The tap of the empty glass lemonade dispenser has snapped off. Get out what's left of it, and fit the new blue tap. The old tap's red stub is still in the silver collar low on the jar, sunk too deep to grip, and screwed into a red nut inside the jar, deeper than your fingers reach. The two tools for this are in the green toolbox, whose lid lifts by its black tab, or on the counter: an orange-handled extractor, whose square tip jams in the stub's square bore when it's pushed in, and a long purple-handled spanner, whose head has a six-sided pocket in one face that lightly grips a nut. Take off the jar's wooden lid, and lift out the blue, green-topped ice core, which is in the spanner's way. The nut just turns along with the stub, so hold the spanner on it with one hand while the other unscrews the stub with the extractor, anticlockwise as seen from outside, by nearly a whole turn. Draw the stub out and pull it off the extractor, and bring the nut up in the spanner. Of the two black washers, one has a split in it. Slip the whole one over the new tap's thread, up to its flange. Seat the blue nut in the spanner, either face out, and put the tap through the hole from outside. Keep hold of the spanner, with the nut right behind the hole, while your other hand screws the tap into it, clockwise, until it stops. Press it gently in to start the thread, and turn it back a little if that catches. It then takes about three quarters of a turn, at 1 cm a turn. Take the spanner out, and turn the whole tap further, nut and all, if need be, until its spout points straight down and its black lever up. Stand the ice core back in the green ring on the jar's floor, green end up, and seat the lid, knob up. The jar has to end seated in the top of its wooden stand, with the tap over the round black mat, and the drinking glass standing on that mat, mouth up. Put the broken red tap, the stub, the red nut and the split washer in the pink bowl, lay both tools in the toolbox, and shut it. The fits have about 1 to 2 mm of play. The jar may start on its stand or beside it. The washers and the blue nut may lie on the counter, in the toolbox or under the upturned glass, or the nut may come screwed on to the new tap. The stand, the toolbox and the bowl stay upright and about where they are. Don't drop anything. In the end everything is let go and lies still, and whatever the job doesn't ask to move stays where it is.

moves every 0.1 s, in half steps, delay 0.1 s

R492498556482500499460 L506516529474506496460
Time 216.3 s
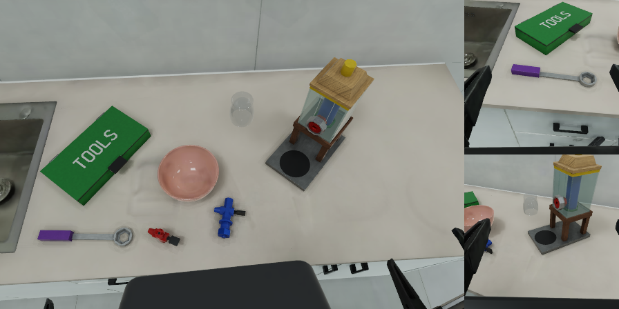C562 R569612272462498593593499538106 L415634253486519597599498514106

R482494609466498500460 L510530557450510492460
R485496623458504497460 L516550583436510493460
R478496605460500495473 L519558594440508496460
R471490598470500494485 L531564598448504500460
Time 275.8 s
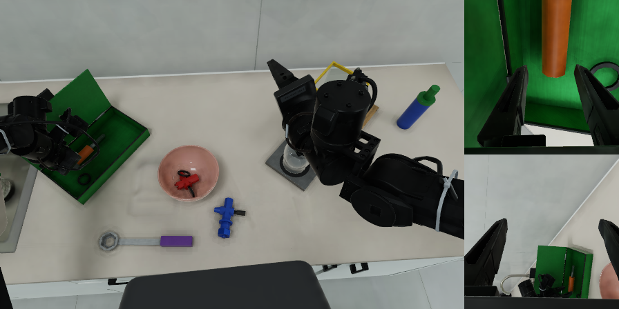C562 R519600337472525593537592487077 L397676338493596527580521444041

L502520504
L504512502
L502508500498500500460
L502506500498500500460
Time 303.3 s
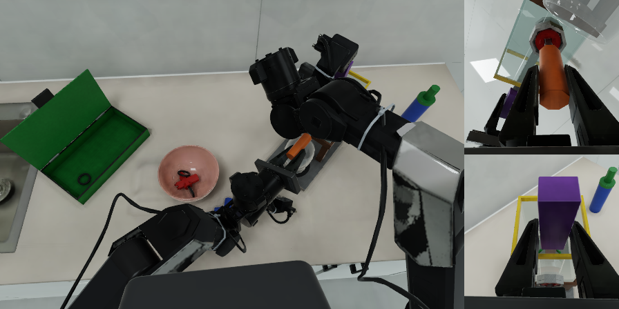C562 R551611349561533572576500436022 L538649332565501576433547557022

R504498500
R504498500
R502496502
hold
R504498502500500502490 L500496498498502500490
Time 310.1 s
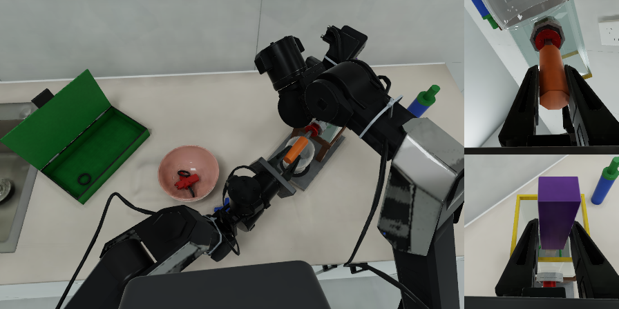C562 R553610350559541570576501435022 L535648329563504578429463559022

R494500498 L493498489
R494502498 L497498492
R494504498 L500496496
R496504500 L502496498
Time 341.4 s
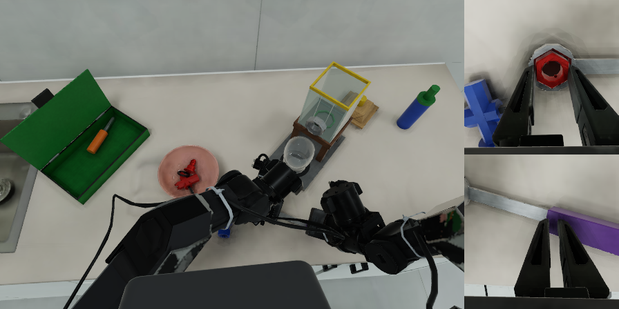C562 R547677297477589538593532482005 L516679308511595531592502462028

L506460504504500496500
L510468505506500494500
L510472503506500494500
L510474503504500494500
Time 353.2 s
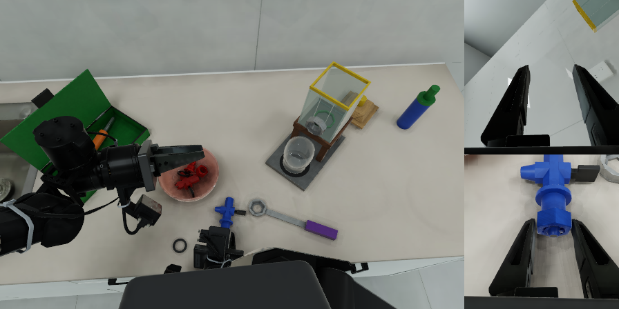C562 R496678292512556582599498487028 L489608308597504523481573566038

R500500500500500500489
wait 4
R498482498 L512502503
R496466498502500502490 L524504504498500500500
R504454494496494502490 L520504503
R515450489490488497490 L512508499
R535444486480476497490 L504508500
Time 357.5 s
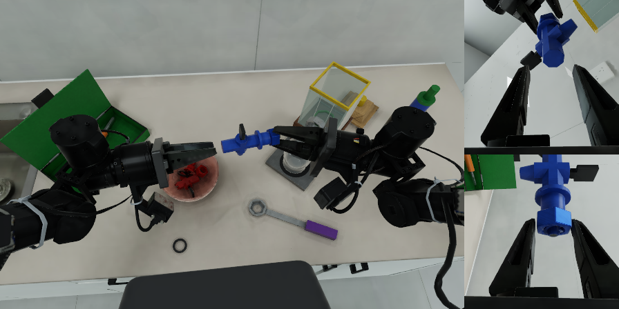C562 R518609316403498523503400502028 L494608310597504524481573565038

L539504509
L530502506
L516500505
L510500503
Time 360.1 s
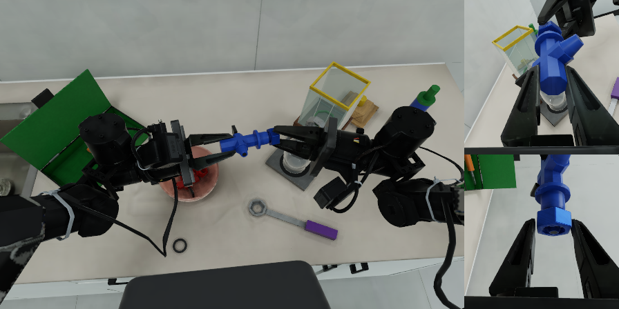C562 R518609316403498523503400502028 L501610312597503524523517404020

L496496498398498475490
L496496498400498475490
L496496498400498475490
L496496498399498477490
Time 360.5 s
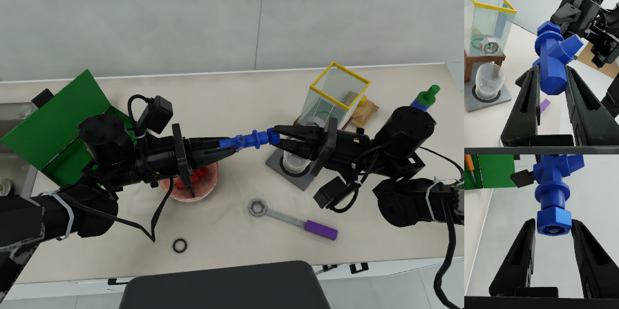C562 R518609317403498523503400502028 L501610312597503524522449417020

L496496498397496477490
L496496498396496474490
L496496498398496475490
L496496498400498475490
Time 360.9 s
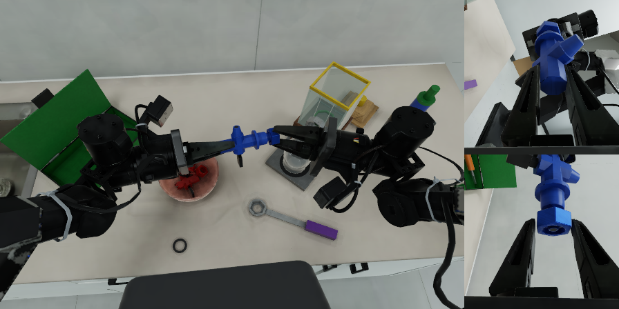C562 R518610317403498523503400502028 L501609311597503524508402479020

L496496500400498475490
L494496500400496475490
L494496500400496475490
L496498500400498475490
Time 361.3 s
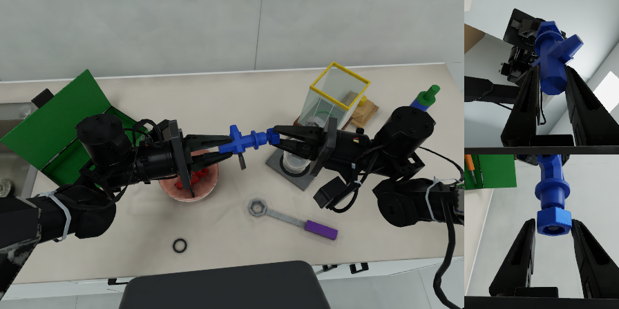C562 R518610317403498523503400502028 L501609311597503524487422561020

L496498500398498475490
L496498500398498475490
L496498500445498486490
L498498500488500497490
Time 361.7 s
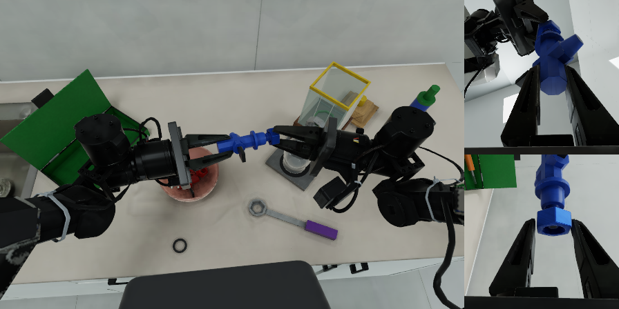C562 R518610316403498523503400502028 L500609312597502524477475594020

hold
L498496500
L496498498
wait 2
L494498498
L490498497
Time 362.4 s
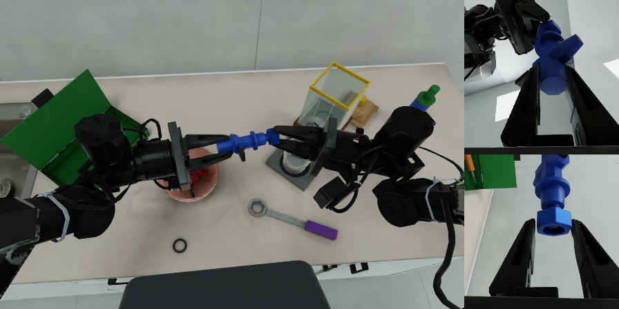C562 R517610316403498523503400502028 L500609311597503524477478595020

L486498497
L486498497
L486498497
L484496497
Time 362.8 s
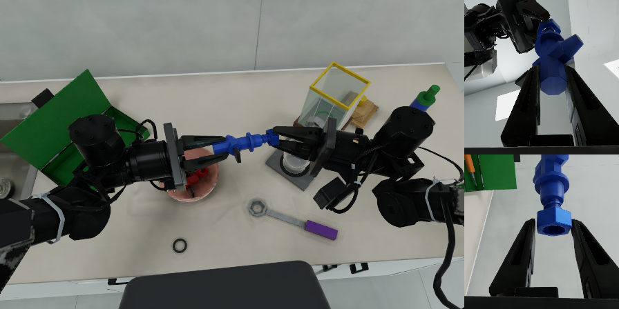C562 R517609316403498523503400502028 L498609311597503523478478595020

L484496497
L484494499
L488494501
L494494504
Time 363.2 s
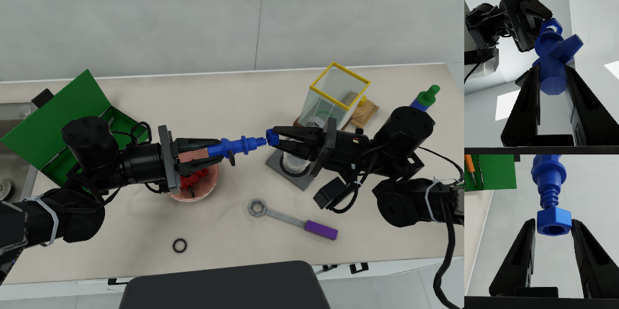C562 R517609316403498523503400502028 L496609310597503523478479595020

L496494502
L496494502
L498494502
L498494502
L498496502
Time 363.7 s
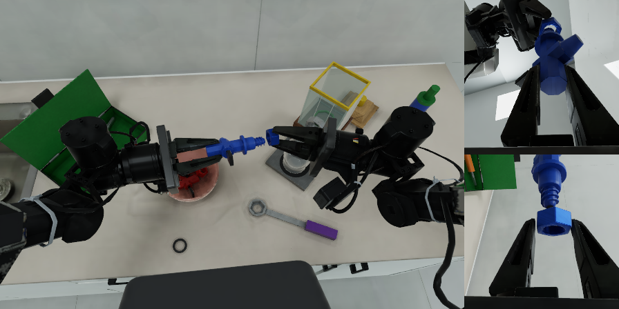C562 R517609316403498523503400502028 L496609310597503523478478595020

hold
hold
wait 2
R512508495498502494490
R525516490497502488490
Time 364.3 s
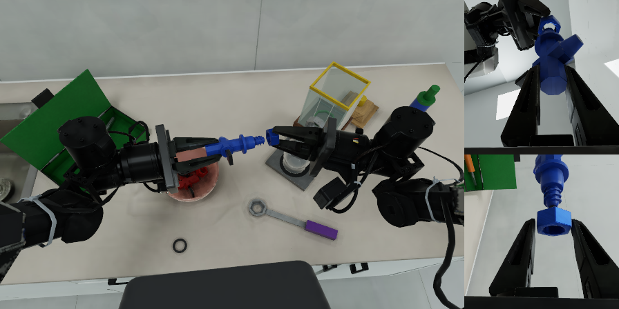C562 R518610316403499523501400502028 L496609310597503523478478595020

R525534490498508474490 L488498501504500500490
R515548491499512462490 L478498500508500501490
R501564490494516447490 L483496519522500500490
R491574485494518439490 L493496536532502498490
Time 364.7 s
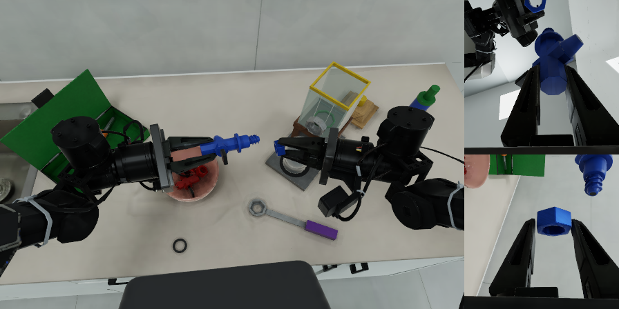C562 R522621316409526532474403505028 L493607311597501523478470593020

R485582481493516435490 L506498555544504497490
R483586481493514433490 L513504565550504498490
R481586483493514433490 L519502572556506496490
R479592482493516433490 L523500574558506496490
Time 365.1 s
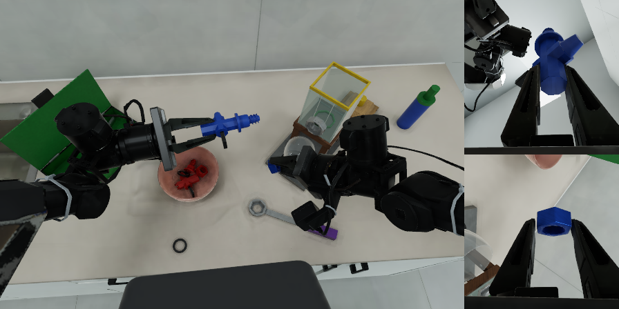C562 R521638314437565543434426515028 L495606321598491518480440577020

R479594482493516435490 L522500578558504496490
R479594480491516435490 L523500576558504496490
R481594483491514433490 L513500547536504497490
R479596482491514431490 L505502520512502499490
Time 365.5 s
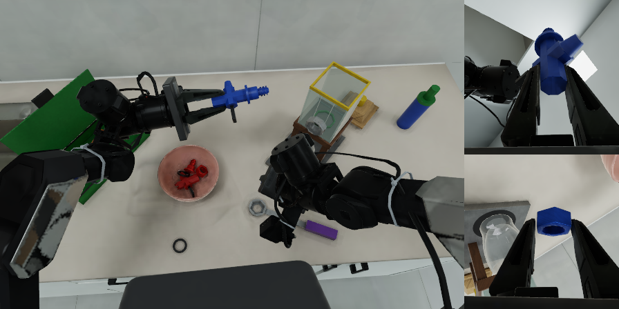C562 R520655312480586546411464528028 L498606334598483511480417551020

R481592485492512441490
R483588487494510449490
R491578491494506466490
R490570493495502480490
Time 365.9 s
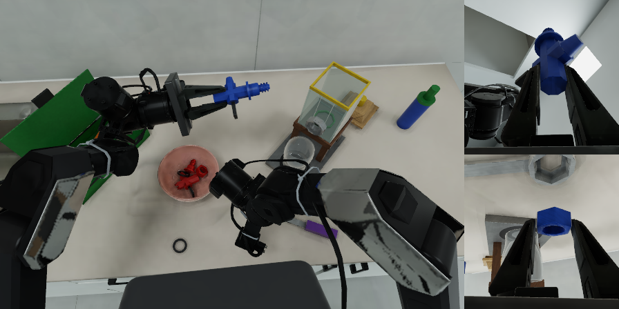C562 R517671310514589544407497537028 L498606335598483510480416551020

R500540494497502490490
R498514496
hold
hold
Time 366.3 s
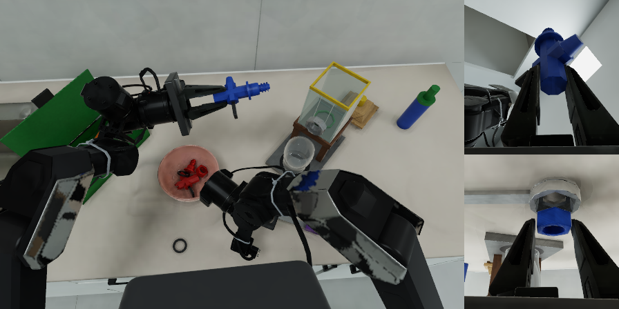C562 R517676310519589543408501538028 L498606335598483510480416551020

hold
hold
hold
hold
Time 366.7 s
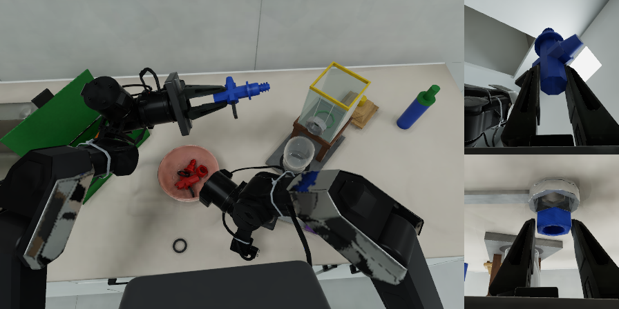C562 R517676310519589542408501538028 L498606335598483510480416551020

hold
R500504496
R501506492
R501508490
R499508490
R498504496
R500502498
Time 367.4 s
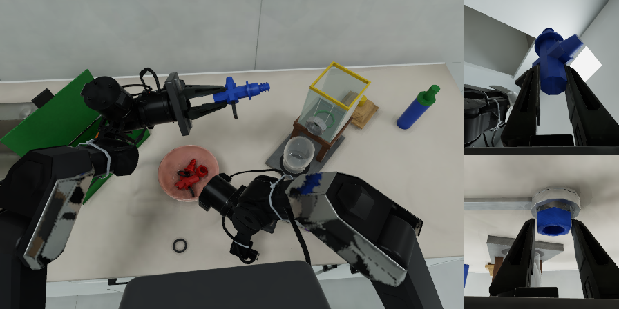C562 R517677308519589542407501538028 L498606335598483510480416551020

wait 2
R500502504
R499502508
R502508506
R504516502
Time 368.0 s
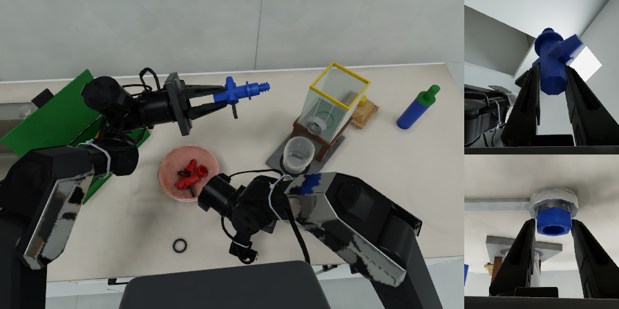C562 R516677308518589543408501538028 L498606335598483510480416551020

R504518500
R506520500
R506514502
R504508502
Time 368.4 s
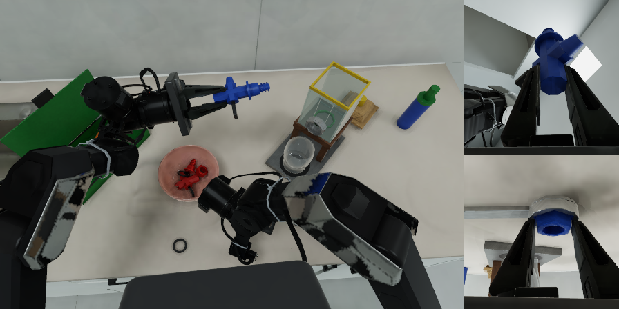C562 R516679309518588543407500538028 L498606335598483510480416551020

R506506500
R506506500
R506506500
R506506500
R506506500
R506506500
R504506500
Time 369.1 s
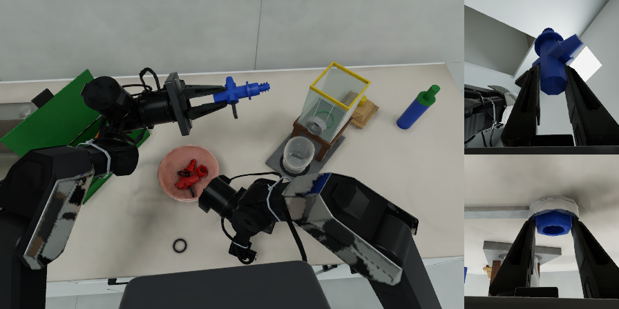C562 R516679309518588544407500538028 L498606335598483510480416551020

R504506500
R504506500498500498514
R504506500498500498508
R502506500498500498505
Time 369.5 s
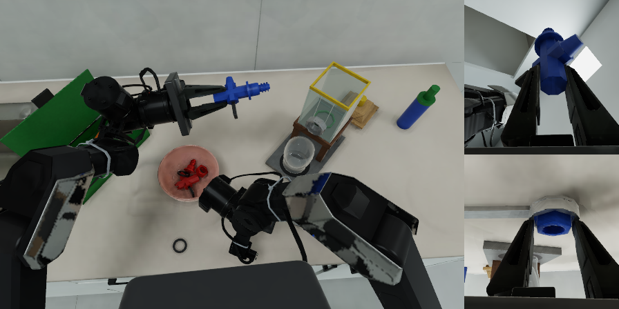C562 R517679309518588544408500538036 L498606335598483510480416551020

R500506498
R500504498
R500504498
R500506498
R500506498
R500504498
R500504498
R500506498
R500506498
R500504498
R500506496
R498492498
R496476498500500502500
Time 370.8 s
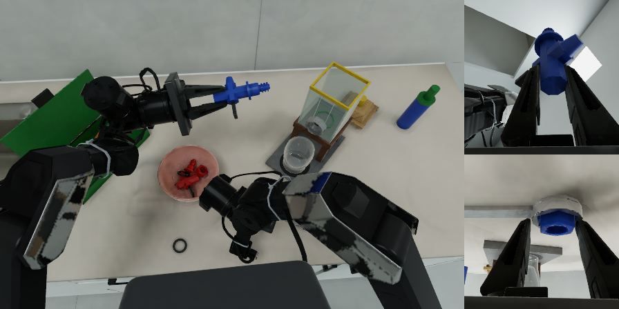C562 R516679309519588543408501538036 L498606335598483510480416551020

R496468500
R494460502
R492466503
R492476503
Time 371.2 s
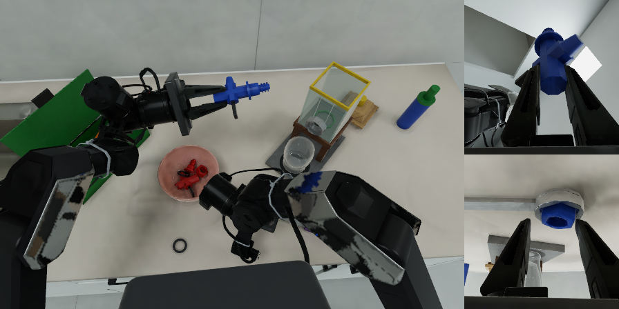C562 R517676309520589542407503538036 L498606335598483510480416551020

R492484501504500502481
R492486499504500502481
R492486501504498502490
R494490500
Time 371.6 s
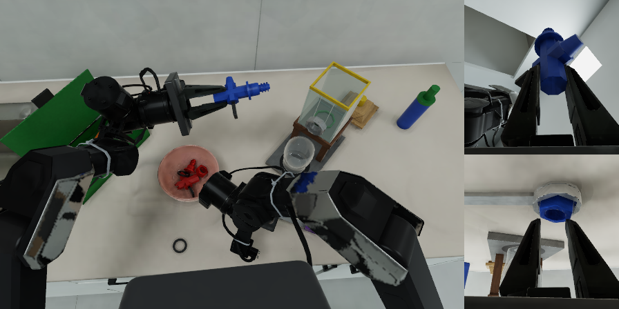C562 R517675309519589542408502538018 L498606335598483510480416551020

R496492500
R498496500
R500508500
R502518500498500500500
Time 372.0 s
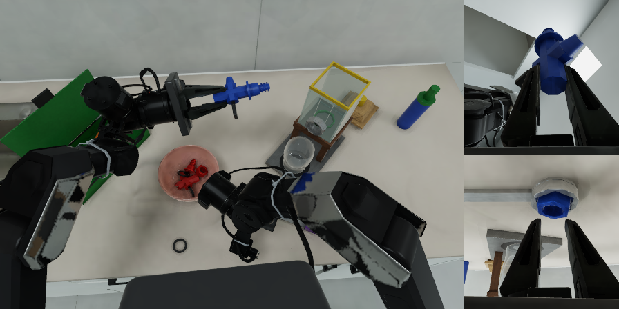C562 R516674309518588543407501538018 L498606335598483510480416551020

R504522498
R504522498
R504524498
R506524498
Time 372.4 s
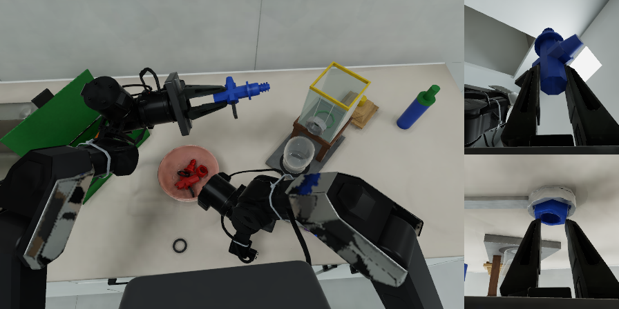C562 R516677309518588543407500538018 L498606335598483510480416551020

R506518500
R506512498
R506512498
R506512498
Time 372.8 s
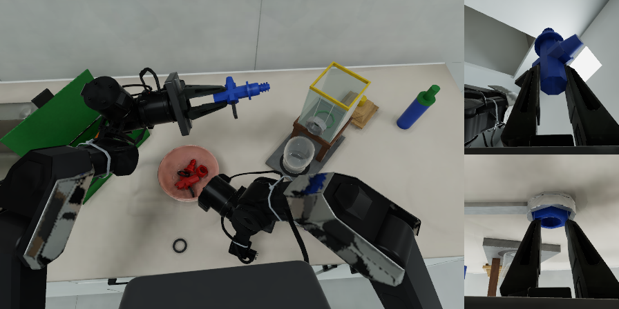C562 R516678309518588544407500538018 L498606335598483510480416551020

R506512498
R506510498
R506510498
R506510498
R504492500
R500472500500500500500
R483462491498490500500
R465458481498480502500
R434468463496462502533
